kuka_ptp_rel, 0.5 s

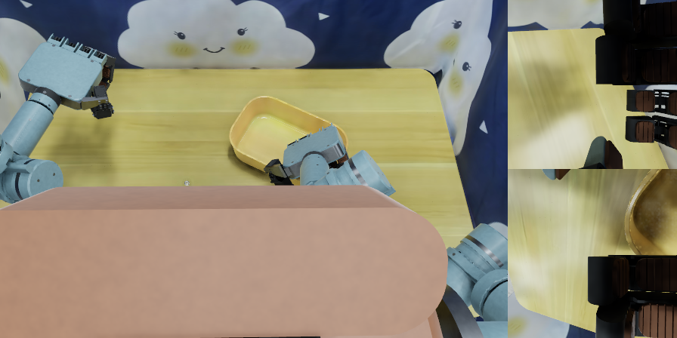R joints 134 -100 -132 -88 -16 93 12, 351 -151 65, -55 -37 -75, -81 44 38, 136, tips -77 -44 123, -116 -190 104, -99 -215 89, -14 -81 61, 5 -92 51. L joints -31 106 -117 120 -13 -88 31, 508 274 167, 2 15 -99, 100 9 4, 21, tips -72 82 101, -70 109 105, -48 122 106, -12 82 60, 8 91 52. Camera 8 -14 846, 44 -2 -90, -1 -100 1

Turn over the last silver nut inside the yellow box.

R: PTP_REL {A1 1.47, A2 -1.32, A3 0.02, A4 4.24, A5 -0.02, A6 -2.11, A7 0.83}
R: GRIP(145.0)
R: SET_index({index_x -6.7, index_y -10.3, index_z -8.6})
L: GRIP(21.5)
